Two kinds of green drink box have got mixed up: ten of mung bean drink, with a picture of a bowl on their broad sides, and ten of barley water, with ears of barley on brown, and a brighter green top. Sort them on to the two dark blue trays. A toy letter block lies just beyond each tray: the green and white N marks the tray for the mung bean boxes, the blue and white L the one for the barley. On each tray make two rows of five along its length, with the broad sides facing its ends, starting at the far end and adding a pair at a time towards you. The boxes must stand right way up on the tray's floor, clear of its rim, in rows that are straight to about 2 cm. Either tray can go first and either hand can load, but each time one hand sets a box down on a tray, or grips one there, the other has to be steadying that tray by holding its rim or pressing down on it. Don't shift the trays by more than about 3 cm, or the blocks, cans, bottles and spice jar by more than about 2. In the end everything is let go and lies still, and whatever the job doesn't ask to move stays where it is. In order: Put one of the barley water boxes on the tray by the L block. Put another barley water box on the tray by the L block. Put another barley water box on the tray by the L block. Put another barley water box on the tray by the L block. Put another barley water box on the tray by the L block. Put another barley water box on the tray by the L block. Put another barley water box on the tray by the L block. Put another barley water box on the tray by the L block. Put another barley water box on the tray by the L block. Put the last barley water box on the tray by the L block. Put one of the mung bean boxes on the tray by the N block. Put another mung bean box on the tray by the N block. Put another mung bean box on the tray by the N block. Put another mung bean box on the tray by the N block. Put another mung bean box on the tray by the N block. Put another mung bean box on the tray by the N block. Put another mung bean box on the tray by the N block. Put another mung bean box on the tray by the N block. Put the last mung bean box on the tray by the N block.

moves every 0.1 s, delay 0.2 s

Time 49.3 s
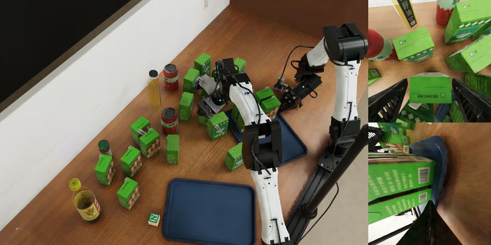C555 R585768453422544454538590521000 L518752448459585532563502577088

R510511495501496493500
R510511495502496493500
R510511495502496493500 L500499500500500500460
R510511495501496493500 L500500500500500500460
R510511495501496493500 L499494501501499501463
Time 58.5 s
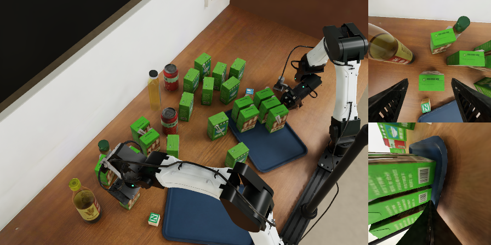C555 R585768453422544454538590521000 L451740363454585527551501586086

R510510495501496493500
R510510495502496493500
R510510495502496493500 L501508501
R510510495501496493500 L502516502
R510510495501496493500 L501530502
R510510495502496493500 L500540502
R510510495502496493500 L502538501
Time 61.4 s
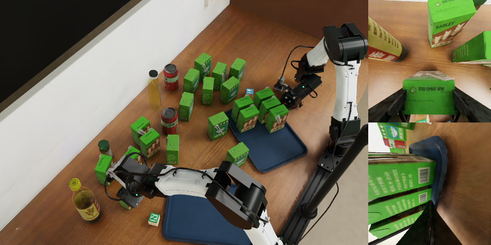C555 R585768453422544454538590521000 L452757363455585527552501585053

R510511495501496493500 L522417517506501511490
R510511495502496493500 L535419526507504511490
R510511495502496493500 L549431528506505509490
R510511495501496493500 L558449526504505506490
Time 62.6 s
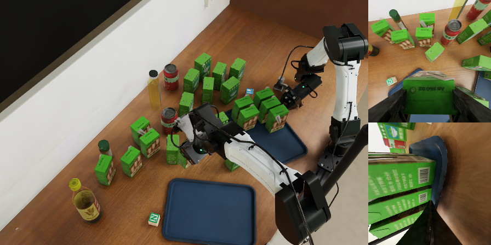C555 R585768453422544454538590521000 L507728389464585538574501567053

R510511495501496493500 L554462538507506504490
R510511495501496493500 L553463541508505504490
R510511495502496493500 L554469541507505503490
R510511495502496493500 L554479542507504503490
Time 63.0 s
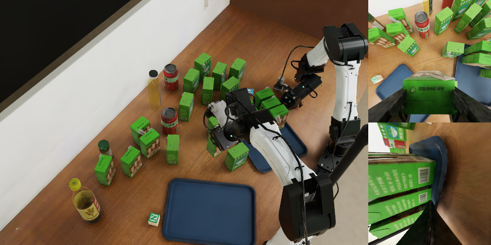C555 R585768453422544454538590521000 L530724400470586542583501556053

R510511495501496493500 L554483543507504502490
R510511495501496493500 L546495544507503502490
R510511495502496493500 L540505545508503502490
R510511495502496493500 L528524541506502502490
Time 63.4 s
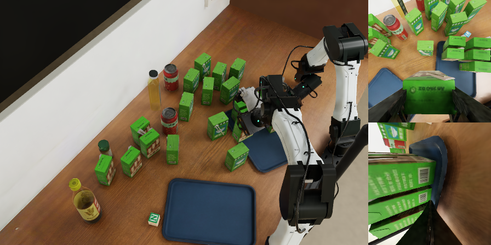C555 R585768453422544454538590521000 L551726413475586545589501546053

R510511495501496493500 L520537536504503502490
R510511495501496493500 L510536527503502502490
R510511495502496493500 L503534517501502502490
R510511495502496493500 L497525510
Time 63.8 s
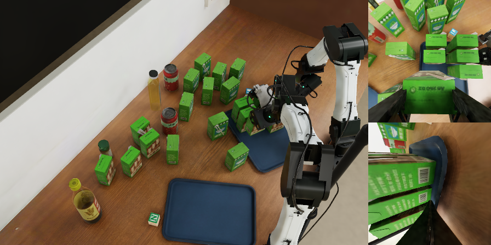C555 R585768453422544454538590521000 L561740426478584550591499542053

R510511495501496493500 L495516510
R510511495501496493500 L494509508
R510511495502496493500 L493507507
R510511495502496493500 L494506506
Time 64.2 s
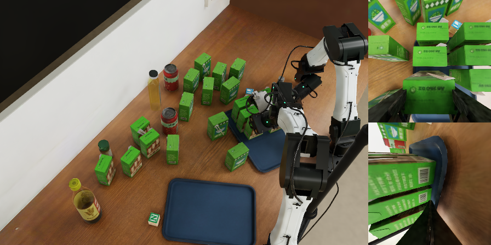C555 R585768453422544454538590521000 L562750428478584549591500541053

R510510495501496493500 L494505507
R510510495501496493500 L495509504500500501490
R510511495502496493500 L495513501498500500490
R510511495502496493500 L495509500
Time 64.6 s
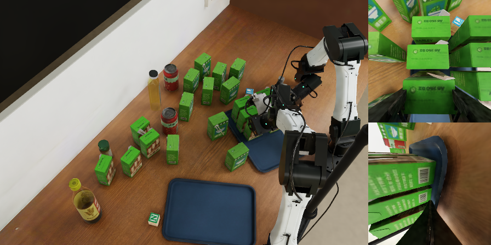C555 R585768453422544454538590521000 L562754429478585549591500541053

R510511495501496493500 L495502501
R510511495501496493500 L496502501
R510511495502496493500 L496503501
R510511495502496493500 L496502501
R510511495501496493500 L496502501
R510511495501496493500 L497502501
R510511495502496493500 L497502501
R510511495502496493500 L497502501
R510511495501496493500 L498499503500500501525
R510511495501496493500 L499496505501500500525
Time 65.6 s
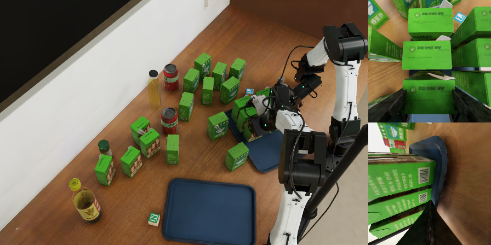C555 R585768453422544454538590521000 L562756429478585548592501540053

R510511495502496493500 L500471506503500500518
R510511495502496493500 L502444508507500500500
R510511495501496493500 L502427509509500500500
R510511495501496493500 L503415509511500499500
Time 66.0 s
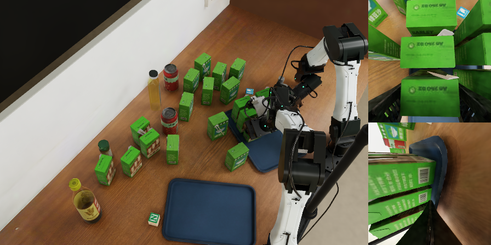C555 R585768453422544454538590521000 L562756427478587544592503540076

R510511495502496493500 L497416505511499498500
R510511495502496493500 L491425501511499498500
R510511495501496493500 L470443490508497498500
R510511495501496493500 L449455481505495499500
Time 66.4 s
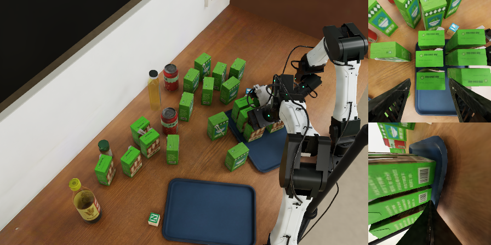C555 R585768453422544454538590521000 L561739427479586547592501540076

R510511495502496493500 L432461476504493500500
R510511495502496493500 L428468471503492501500
R510511495501496493500 L429476470502492501500
R510511495501496493500 L430479470501492501500
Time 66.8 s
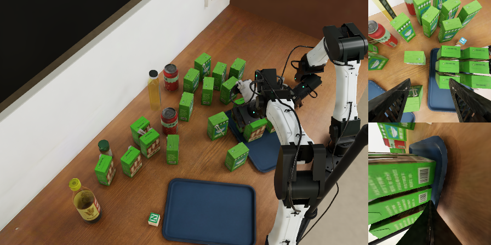C555 R585768453422544454538590521000 L540730422475584547587498549076

R510511495501496493500 L432486475500492501500
R510511495502496493500 L433492481500492501500
R510511495502496493500 L433492483502491501500
R510511495501496493500 L429493485502491501500
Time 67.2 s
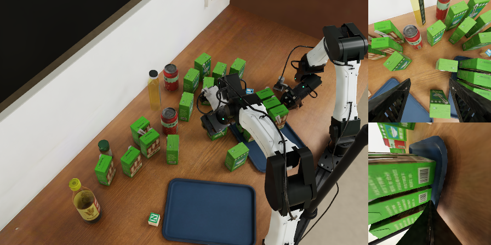C555 R585768453422544454538590521000 L515729412468585542579500561076

R510511495501496493500 L425493486503490501500
R510511495502496493500 L423492486503490502500
R510511495502496493500 L424493485503491502500
R510511495501496493500 L425494485503492502500
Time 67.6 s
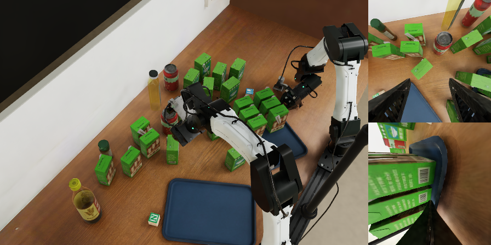C555 R585768453422544454538590521000 L490732404463586535569500572076

R510511495501496493500 L426496485503493502500
R510511495502496493500 L426497485502493502500
R510511495502496493500 L439499487501496502500
R510511495501496493500 L450500489501497502500
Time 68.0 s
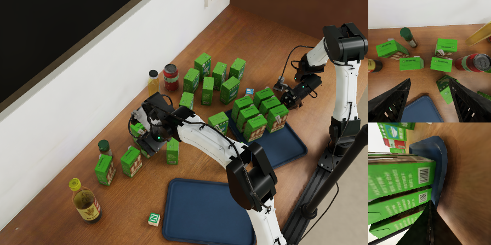C555 R585768453422544454538590521000 L463735397458585531560500580076

R510511495501496493500 L474506495
R510511495502496493500 L490511500501501501500
R510511495501496493500 L498506502
R510511495501496493500 L504506500
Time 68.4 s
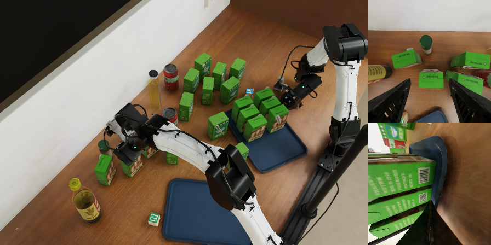C555 R585768453422544454538590521000 L450739393455584529556501583076

R510511495502496493500 L504503500
R510511495502496493500 L504502501
R510511495501496493500 L504502501
R510511495501496493500 L503501501
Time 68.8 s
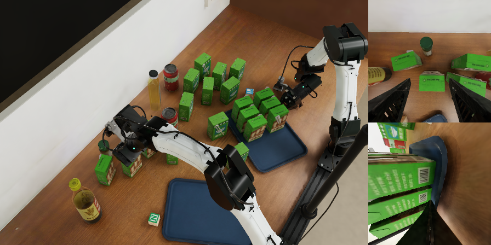C555 R585768453422544454538590521000 L450740393456585529557501582076

R510511495502496493500
R510511495502496493500
R510511495501496493500
R510511495501496493500
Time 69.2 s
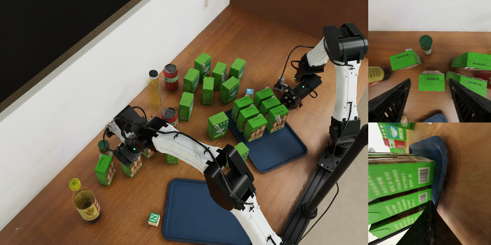C555 R585768453422544454538590521000 L451741393457585529557501582076

R510511495502496493500
R510511495502496493500
R510511495501496493500
R510511495501496493500
R510511495502496493500
R510511495502496493500
R510511495501496493500
R510510495501496493500
R510511495502496493500
R510511495502496493500
R510510495501496493500
R510510495501496493500
R510510495502496493500 L501499501
R510510495502496493500 L503499502
R510510495502496493500 L502499502
R510510495501496493500 L501498501
R510510495501496493500 L499496500
R510510495502496493500 L499496499
R510510495502496493500 L498497499
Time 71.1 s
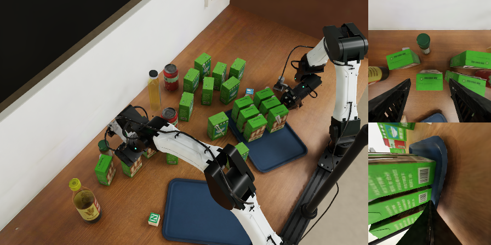C555 R585768453422544454538590521000 L452741393457586529557501582076

R510510495501496493500 L499497499
R510510495501496493500 L499496499
R510510495502496493500 L499497499
R510510495502496493500 L499496500
R510510495501496493500 L499496500
R510510495501496493500 L499496500
R510511495502496493500 L499497500
R510511495502496493500 L499497500
R510510495501496493500 L499497500
R510511495501496493500 L499497500
R510511495502496493500 L499497500
R510511495502496493500 L499497500
R510511495501496493500 L499497500
R510511495501496493500 L499497500
R510511495502496493500 L499497500
R510511495502496493500 L499497500
R510511495501496493500 L499497500
R510511495501496493500 L499497500
R510511495502496493500 L499497500
R510511495502496493500
R510511495501496493500
R510511495501496493500
R510511495502496493500
R510511495502496493500 L499506500
R510511495501496493500 L498512499
R510511495501496493500 L499525498
R510511495502496493500 L504540496498500498500
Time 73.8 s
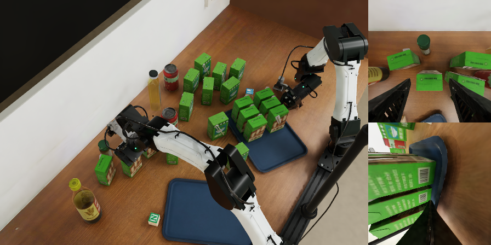C555 R585768453422544454538590521000 L451740394455584531557500582076

R510511495502496493500 L506543495497501496500
R510511495501496493500 L507539494496501496500
R510511495501496493500 L505530495496501496500
R510511495501496493500 L506528495496501496500
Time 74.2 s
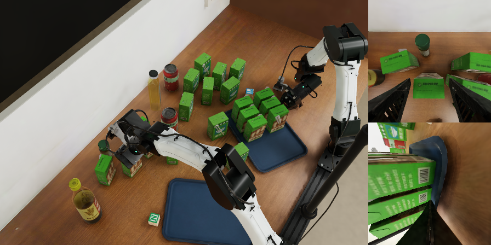C555 R585768453422544454538590521000 L450746395454582532557500582076

R510511495502496493500 L505525495496501496500
R510511495502496493500 L506526495496501496500
R510511495501496493500 L506525495496501496500
R510511495501496493500 L506525495496501496500
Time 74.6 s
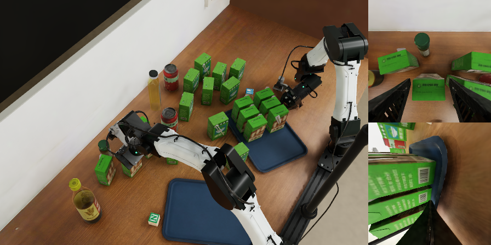C555 R585768453422544454538590521000 L450747395454582532557500582076

R510511495502496493500 L504521496496501496500
R510511495502496493500 L503517498497501497500
R510511495501496493500 L502515499498500498500
R510511495501496493500 L502511499
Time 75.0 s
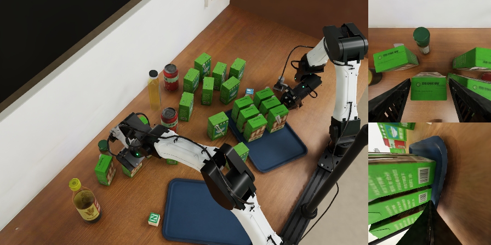C555 R585768453422544454538590521000 L451750394455584531557500582076

R510511495501496493500 L501506499
R510511495502496493500
R510511495502496493500
R510511495501496493500
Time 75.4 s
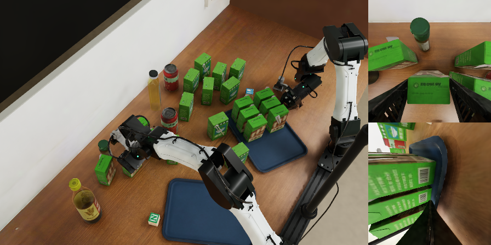C555 R585768453422544454538590521000 L452752393457585530557501582076

R510511495501496493500 L500501500500500500460
R510511495502496493500 L500501500500500500460
R510511495502496493500 L499495501501500501474
R510511495501496493500 L497488502502500502477
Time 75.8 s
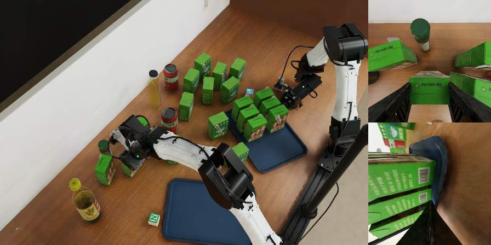C555 R585768453422544454538590521000 L452752393456585530557501582054

R510511495501496493500 L498456501505500506478
R510511495502496493500 L499423501508500509478
R510511495502496493500 L520416493508503508490
R510510495501496493500 L537410488509505508490
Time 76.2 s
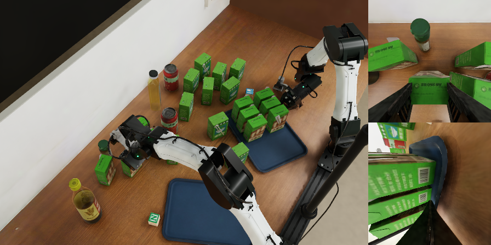C555 R585768453422544454538590521000 L453752392458586529557501582053

R510511495501496493500 L551412484509506509490
R510511495502496493500 L562425484507507507490
R510511495502496493500 L569440490505508505490
R510510495501496493500 L571450494504508504490
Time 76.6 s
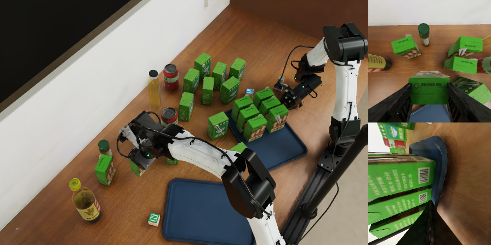C555 R585768453422544454538590521000 L467734385457584533560500580053

R510510495501496493500 L570453500505507505490
R510511495502496493500 L570453504506507505490
R510511495502496493500 L569455507506506505490
R510510495501496493500 L569457509506505504490
